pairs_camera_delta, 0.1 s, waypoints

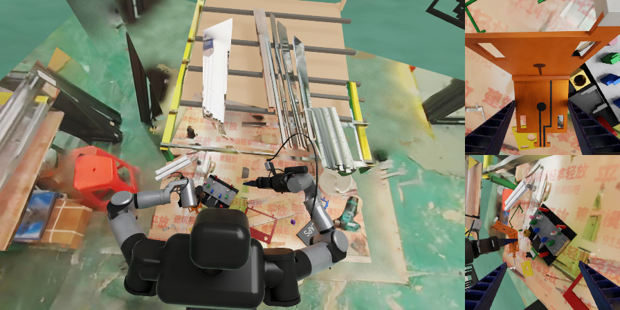R 97 149 1203, -70 5 71, 71 14 69, 102. L -220 254 1298, -10 27 96, 90 -38 20, 76. Camera 1379, 1 -42 -91

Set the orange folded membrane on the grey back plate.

R: position x=+0 y=+1 z=+0 rotation rx=+0.0 ry=+0.2 rz=+0.4 grip=+1 | L: position x=+76 y=-48 z=+5 rotation rx=+1.1 ry=+13.5 rz=+26.6 grip=-13
